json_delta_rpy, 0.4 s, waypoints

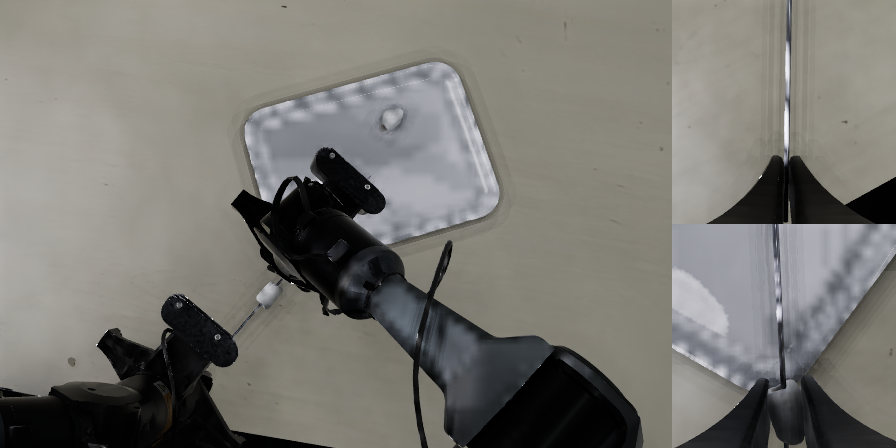R 232 38 39, 7 7 -100, -50 -86 -10, 16. L 93 120 43, 25 -14 -96, -50 -86 0, 1. Camera 70 -27 888, 24 4 -97, 16 -99 0

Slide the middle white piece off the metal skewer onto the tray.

{"right": {"position": {"x": 58.4, "y": -32.9, "z": 3.5}, "rotation": {"roll": -0.5, "pitch": -1.0, "yaw": -0.1}, "grip": 0.00}, "left": {"position": {"x": 1.4, "y": -0.4, "z": 0.8}, "rotation": {"roll": -0.2, "pitch": -0.2, "yaw": 0.1}, "grip": 0.00}}
